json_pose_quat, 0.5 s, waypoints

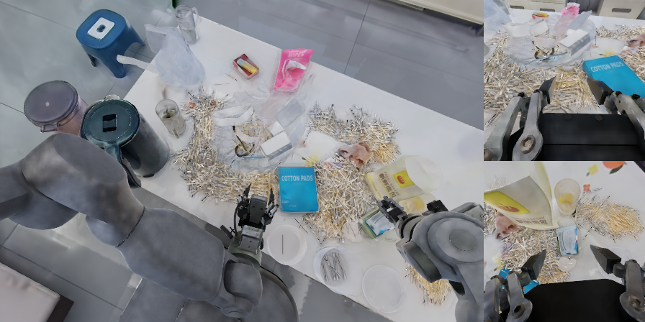R 420 -303 113, 28 -19 -94, -56 -83 0, 88. L 359 43 59, 80 17 -57, 21 -98 0, 61. Camera 213 32 753, 27 14 -95, 45 -89 0
{"right": {"position": [0.420, -0.303, 0.113], "rotation": [0.051, 0.942, -0.288, 0.163], "gripper": 0.088}, "left": {"position": [0.359, 0.043, 0.059], "rotation": [0.049, -0.882, -0.093, -0.460], "gripper": 0.061}}

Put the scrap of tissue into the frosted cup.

{"right": {"rotation": [0.052, 0.942, -0.289, 0.163]}, "left": {"position": [0.434, 0.060, 0.004], "rotation": [0.059, -0.880, -0.107, -0.459], "gripper": 0.062}}
